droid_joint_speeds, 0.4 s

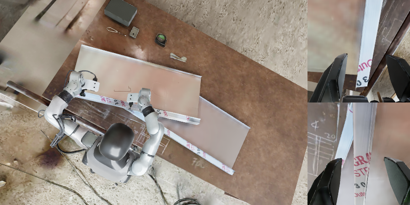R joints -123 -18 103 34 36 34 82, 306 -7 147, -8 -11 -99, 94 32 -12, 51. L joints -6 111 7 -4 -28 31 -85, 207 303 169, -3 -13 -99, -92 -38 8, 50. Camera 3 -3 1363, 28 -4 -96, 48 -86 17

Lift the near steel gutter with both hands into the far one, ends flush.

[0.00, 0.00, 0.00, 0.00, 0.00, 0.00, 0.00, 0.39, -0.41, 0.04, -0.50, 0.01, -0.12, -0.06, 0.08, 0.39]
